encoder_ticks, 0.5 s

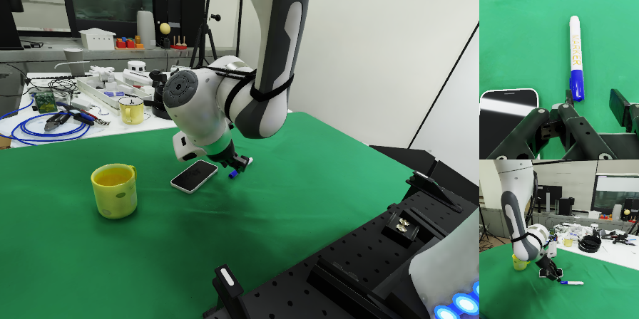R joints 20 50 -10 -119 -81 150 -26, 526 -7 57, 26 -58 -77, -90 -43 3, 44. Camera 43 355 459, 66 -53 -53, -55 -83 13
2275,2612,1937,699,1124,3752,1750,44

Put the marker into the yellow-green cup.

2289,2627,1921,713,1112,3768,1778,44
